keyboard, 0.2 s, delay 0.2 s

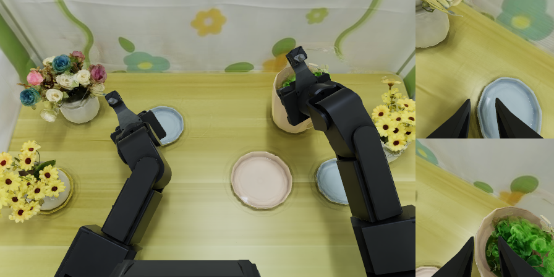R 168 605 437, -30 64 71, 87 -13 48, 29. L -164 710 413, -20 70 68, 85 -22 48, 31. Camera 757, 0 88 47, 100 0 0

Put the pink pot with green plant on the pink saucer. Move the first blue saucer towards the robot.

R> a1 f10 w3 L> f10 w1 x2
